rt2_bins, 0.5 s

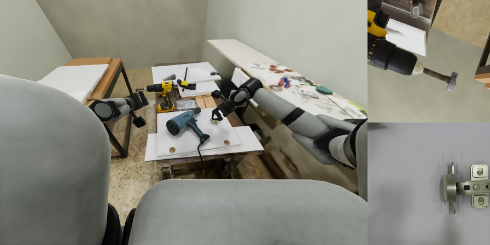R 556 -142 144, 31 29 -91, 69 -73 0, 89. L 540 290 238, 85 -1 -53, -22 91 -36, 90. Base. Camera 66 59 604, 68 -1 -73, 0 -100 1

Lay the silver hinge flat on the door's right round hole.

0 141 102 125 124 131 131 1 128 128 128 128 128 128 0 128 128 128
